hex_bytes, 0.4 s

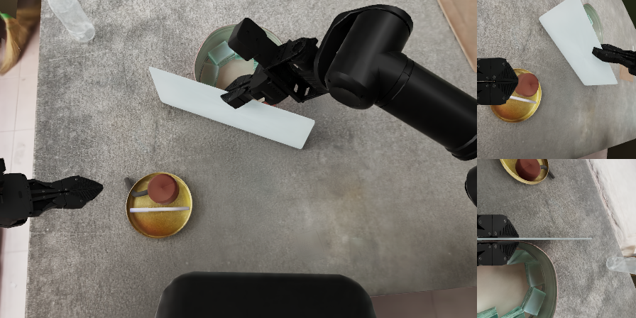R -41 719 336, -60 79 13, 34 11 93, 5. L -308 705 130, 70 67 25, 33 0 -94, 0. Camera 854, -3 96 26, 100 3 0

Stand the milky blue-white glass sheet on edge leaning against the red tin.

8098047F67F680D807C71800800800800800800FFF
